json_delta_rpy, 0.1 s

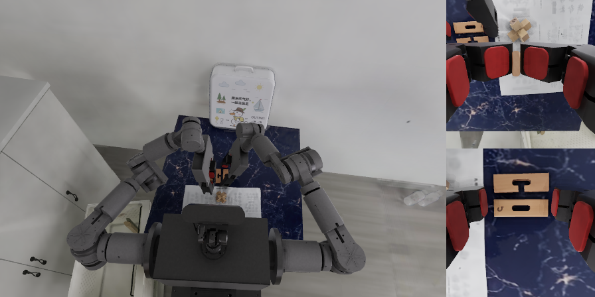R 493 -15 29, 0 33 -94, 100 -1 0, 106. L 365 42 182, -5 -13 -99, -99 12 4, 2. Camera -156 -29 1333, 54 2 -84, 4 -100 1

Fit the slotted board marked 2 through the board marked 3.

{"right": {"position": {"x": 1.0, "y": -3.8, "z": 12.3}, "rotation": {"roll": 0.1, "pitch": -0.3, "yaw": 0.2}}, "left": {"grip": 0.00}}
